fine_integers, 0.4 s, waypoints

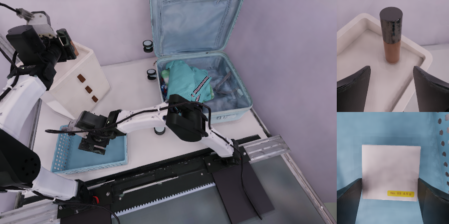R 213 233 51, 21 62 -75, 95 -30 1, 73. L 523 258 330, 98 -8 -16, -8 -100 -2, 57. Camera -116 3 720, 51 -15 -85, -27 -96 0
21300,23278,5092,-21082,-15471,-8020,7258,52276,25784,33016,23628,-1226,20112,5651

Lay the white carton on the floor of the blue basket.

21438,23566,2496,-20905,-15438,-8179,3244,52272,25792,33008,23629,-1197,20088,5726
